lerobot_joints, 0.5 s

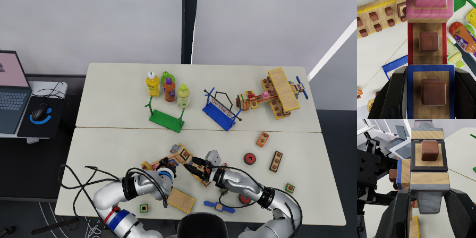R joints -53 -57 45 -30 92 15 -4, 276 29 230, 44 89 -14, 81 -46 -36, 31. L joints -89 70 -58 -34 48 -65 -70, 285 100 192, 70 -10 -71, 59 65 49, 31. Camera 41 49 1048, 44 2 -90, 2 -100 -2
{"right_j1.pos": -52.6, "right_j2.pos": -56.9, "right_j3.pos": 45.2, "right_j4.pos": -29.9, "right_j5.pos": 92.3, "right_j6.pos": 15.1, "right_j7.pos": -3.9, "right_grip.pos": 38, "left_j1.pos": -89.4, "left_j2.pos": 69.6, "left_j3.pos": -57.6, "left_j4.pos": -34.5, "left_j5.pos": 47.6, "left_j6.pos": -65.4, "left_j7.pos": -69.7, "left_grip.pos": 38}

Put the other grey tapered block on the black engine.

{"right_j1.pos": -51.3, "right_j2.pos": -58.2, "right_j3.pos": 45.2, "right_j4.pos": -30.9, "right_j5.pos": 91.6, "right_j6.pos": 14.4, "right_j7.pos": -3.3, "right_grip.pos": 20, "left_j1.pos": -89.1, "left_j2.pos": 69.7, "left_j3.pos": -57.8, "left_j4.pos": -35.2, "left_j5.pos": 47.7, "left_j6.pos": -64.5, "left_j7.pos": -70.5, "left_grip.pos": 20}
